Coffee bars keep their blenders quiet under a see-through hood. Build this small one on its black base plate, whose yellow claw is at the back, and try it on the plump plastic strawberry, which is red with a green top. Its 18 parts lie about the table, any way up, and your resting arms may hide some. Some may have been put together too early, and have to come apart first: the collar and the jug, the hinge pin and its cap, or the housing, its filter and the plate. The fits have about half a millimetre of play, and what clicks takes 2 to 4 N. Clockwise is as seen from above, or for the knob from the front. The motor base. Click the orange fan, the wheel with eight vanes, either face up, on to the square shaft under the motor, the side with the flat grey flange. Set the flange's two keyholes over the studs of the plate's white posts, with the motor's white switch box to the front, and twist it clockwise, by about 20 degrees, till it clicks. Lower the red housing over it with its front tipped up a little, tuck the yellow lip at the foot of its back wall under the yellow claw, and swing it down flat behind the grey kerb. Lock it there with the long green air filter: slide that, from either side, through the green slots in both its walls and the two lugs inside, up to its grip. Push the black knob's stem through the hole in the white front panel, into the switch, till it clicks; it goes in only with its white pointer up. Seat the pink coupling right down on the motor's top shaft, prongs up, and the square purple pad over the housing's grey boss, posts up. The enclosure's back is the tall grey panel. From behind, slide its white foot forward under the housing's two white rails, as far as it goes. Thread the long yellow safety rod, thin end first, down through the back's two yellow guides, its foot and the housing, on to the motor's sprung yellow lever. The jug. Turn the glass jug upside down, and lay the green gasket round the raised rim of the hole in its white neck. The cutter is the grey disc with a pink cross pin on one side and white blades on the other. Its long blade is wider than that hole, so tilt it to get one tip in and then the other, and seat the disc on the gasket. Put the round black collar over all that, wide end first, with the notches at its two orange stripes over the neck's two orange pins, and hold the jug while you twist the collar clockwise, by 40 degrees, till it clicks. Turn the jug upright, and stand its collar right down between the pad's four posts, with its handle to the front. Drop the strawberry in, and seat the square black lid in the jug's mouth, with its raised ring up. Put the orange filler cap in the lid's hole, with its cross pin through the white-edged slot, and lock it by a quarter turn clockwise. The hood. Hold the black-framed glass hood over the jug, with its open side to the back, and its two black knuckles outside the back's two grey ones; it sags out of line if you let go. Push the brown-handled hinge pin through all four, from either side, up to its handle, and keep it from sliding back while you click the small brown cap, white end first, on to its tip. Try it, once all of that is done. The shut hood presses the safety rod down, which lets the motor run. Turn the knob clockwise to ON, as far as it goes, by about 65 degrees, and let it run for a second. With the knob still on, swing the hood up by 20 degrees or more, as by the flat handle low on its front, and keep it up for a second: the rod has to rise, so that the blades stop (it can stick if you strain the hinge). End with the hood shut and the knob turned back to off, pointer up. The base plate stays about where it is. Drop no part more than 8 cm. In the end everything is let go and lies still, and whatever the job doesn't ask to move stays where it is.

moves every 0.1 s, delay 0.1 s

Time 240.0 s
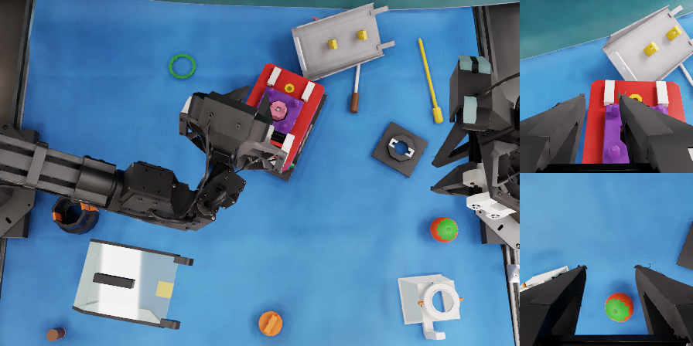C577 R562649281453587486525528593034 L501652315531540586594501466022

R488508500487512498500 L466490501489502513500
R490507501490510498500 L474491501492501509500
R489507503489511498500 L473492501491503509500
R487507504487513498500 L467494499489505512500
R485508507485516498500 L461493497487507513500
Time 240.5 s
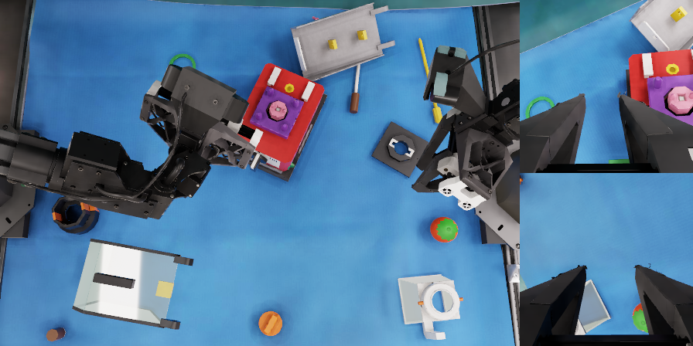C577 R556652281453586479539542582034 L489648314527555579591514460022

R484508509485517499500 L460494494486509513500
R484507511485517499500 L462496491486511512500
R484506512485518500500 L463497490486511511500
R484506514485518500500 L465500488487513510500
R485507516485518500500 L466501486487514508500
